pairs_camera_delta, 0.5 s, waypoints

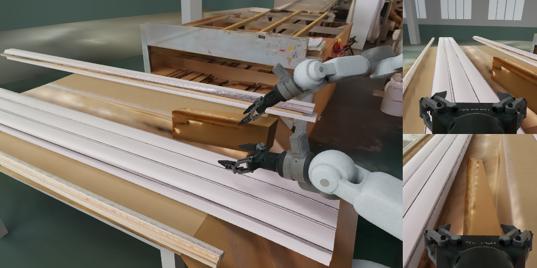R 152 -59 1058, -69 47 55, 33 -47 82, 99. L 81 57 816, -73 -10 68, 66 -39 64, 102. Camera 626, 0 -86 -51

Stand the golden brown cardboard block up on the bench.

R: position x=-25 y=+15 z=+22 rotation rx=+0.4 ry=+0.1 rz=-0.3 grip=-44 | L: position x=+1 y=+0 z=+1 rotation rx=+0.0 ry=+0.1 rz=+0.0
